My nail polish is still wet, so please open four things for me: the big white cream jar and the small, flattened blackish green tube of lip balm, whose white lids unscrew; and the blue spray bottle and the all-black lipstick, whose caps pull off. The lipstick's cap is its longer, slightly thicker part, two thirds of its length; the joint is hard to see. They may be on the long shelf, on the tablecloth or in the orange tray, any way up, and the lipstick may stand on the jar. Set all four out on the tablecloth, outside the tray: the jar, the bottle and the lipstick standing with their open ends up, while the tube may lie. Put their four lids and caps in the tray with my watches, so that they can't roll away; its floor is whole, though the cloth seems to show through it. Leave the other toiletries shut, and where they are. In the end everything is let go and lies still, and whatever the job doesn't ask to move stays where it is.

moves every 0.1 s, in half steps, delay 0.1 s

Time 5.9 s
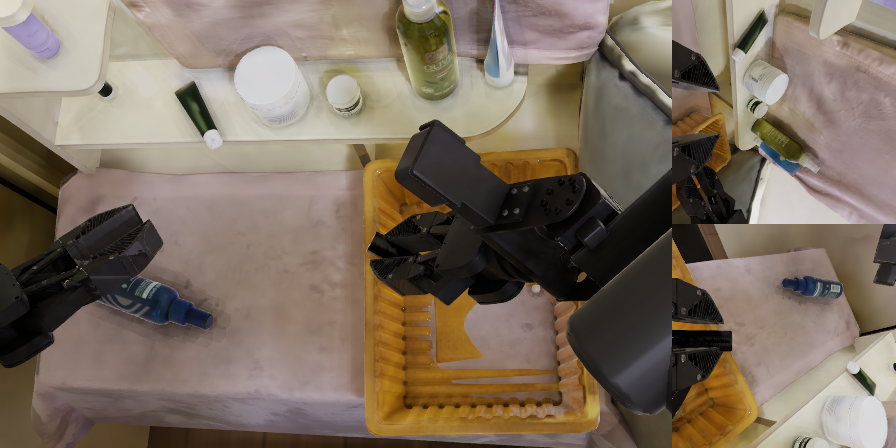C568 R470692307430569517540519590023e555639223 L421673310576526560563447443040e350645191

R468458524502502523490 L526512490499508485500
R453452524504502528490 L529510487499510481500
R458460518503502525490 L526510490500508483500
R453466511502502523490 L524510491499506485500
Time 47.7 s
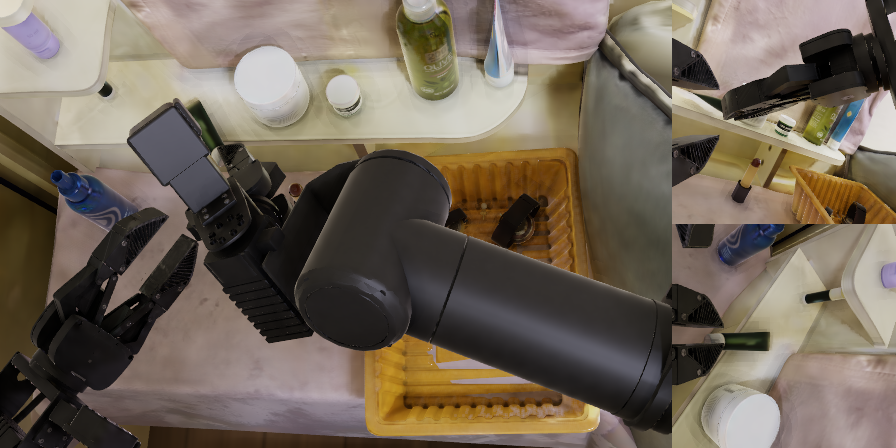C568 R433688330459568561583499556016e533640258 L422687314559509580530590468043e351646193

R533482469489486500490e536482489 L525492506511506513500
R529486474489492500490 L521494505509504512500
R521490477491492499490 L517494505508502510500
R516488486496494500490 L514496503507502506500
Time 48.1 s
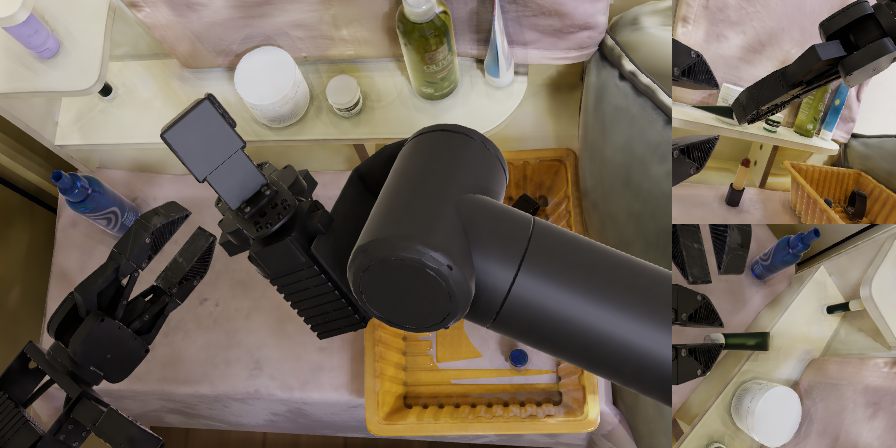C568 R439686323455573551577504563016e541636256 L427686315561509579520594474043e352648195

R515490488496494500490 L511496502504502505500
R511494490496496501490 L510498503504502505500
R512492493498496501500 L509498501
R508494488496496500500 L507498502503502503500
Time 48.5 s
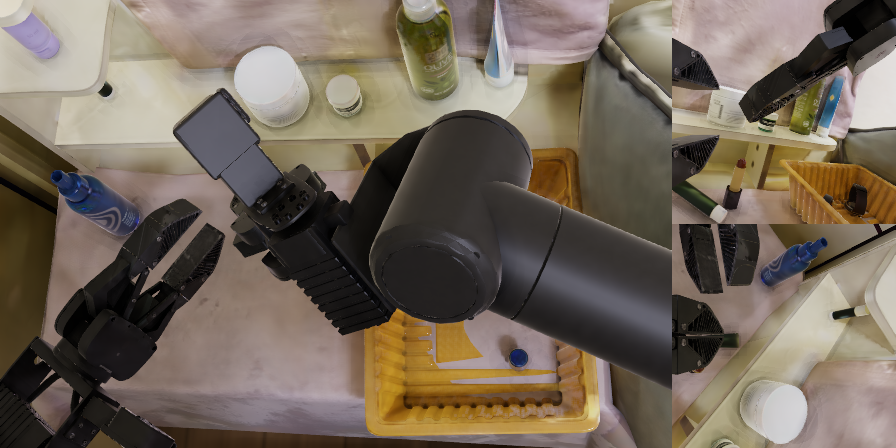C568 R442684321453574547575506566002e544634256 L429685315562508578516596477043e353648196

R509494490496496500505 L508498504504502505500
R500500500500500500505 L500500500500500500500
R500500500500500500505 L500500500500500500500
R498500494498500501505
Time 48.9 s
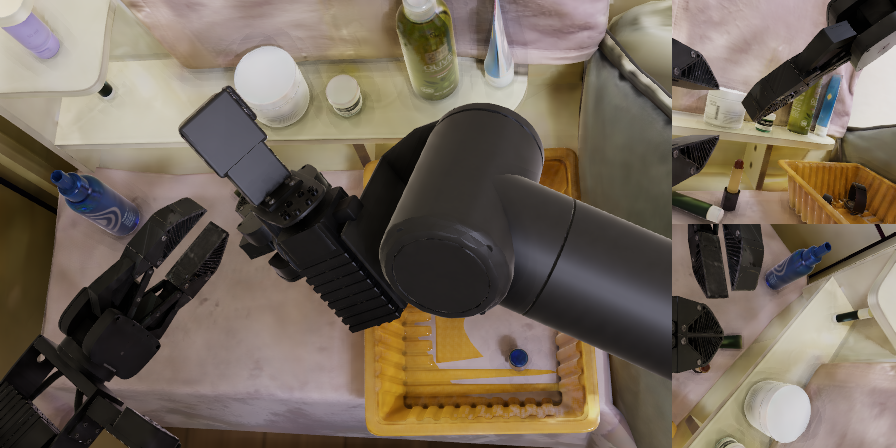C568 R443684319452575545574507567001e545633256 L430685315562508578515596478043e353648196

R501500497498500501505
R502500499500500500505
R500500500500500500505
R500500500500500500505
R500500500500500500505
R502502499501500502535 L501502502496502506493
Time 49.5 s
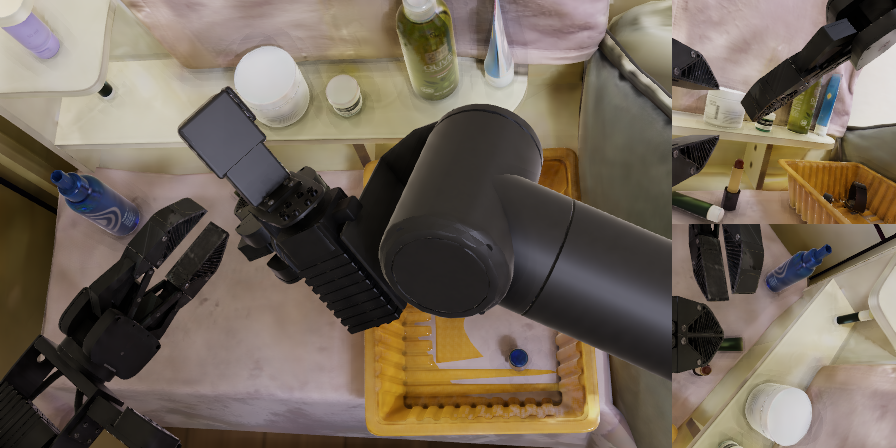C568 R442684319452576544574508567001e545633256 L430685315562508578514597478043e353648196

R503502497501500504535 L500502504491504510493
R508506493501502508526 L499498509485506518494
R508508488500504511510 L499498513481506524500
R515514484499506515500 L499492515479508525500
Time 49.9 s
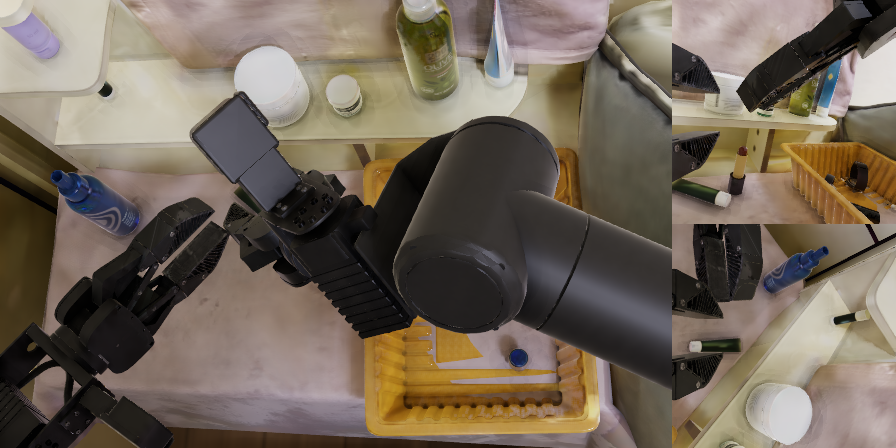C568 R443684318449573546574510567034e548633253 L430687316563523574503595469036e351648198

R517514481500506517500 L501492515479508525500
R520520478498508518500 L500492517482508526500
R515518477499506520500 L501494515480508527500
R519518476500506517500 L503496514480510527500
